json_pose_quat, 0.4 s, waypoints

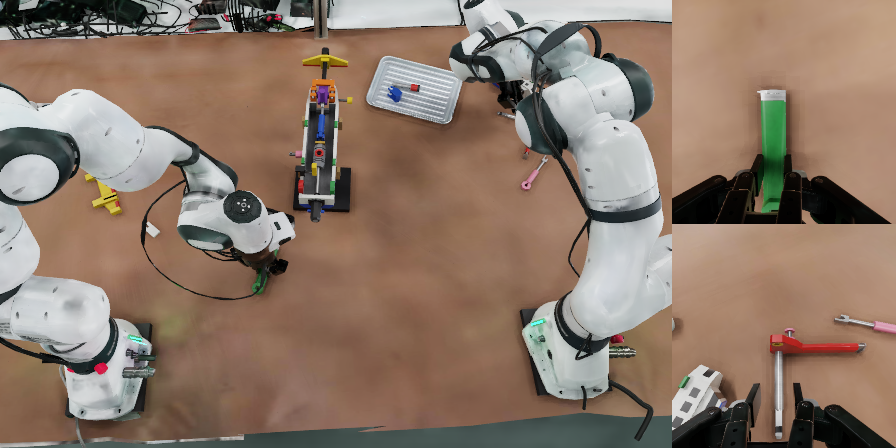R 630 -532 65, -24 -51 -83, -90 44 -1, 36. L 181 175 19, 1 0 -100, -34 -94 -1, 23. Camera -271 20 1221, 43 -2 -90, -4 -100 0
{"right": {"position": [0.630, -0.532, 0.065], "rotation": [0.248, 0.506, -0.810, 0.161], "gripper": 0.036}, "left": {"position": [0.181, 0.175, 0.019], "rotation": [0.003, -0.985, 0.171, -0.005], "gripper": 0.023}}

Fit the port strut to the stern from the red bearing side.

{"right": {"position": [0.614, -0.567, 0.016], "rotation": [0.253, 0.507, -0.808, 0.160], "gripper": 0.037}, "left": {"position": [0.180, 0.172, 0.016], "rotation": [-0.001, -0.987, 0.162, -0.003], "gripper": 0.000}}
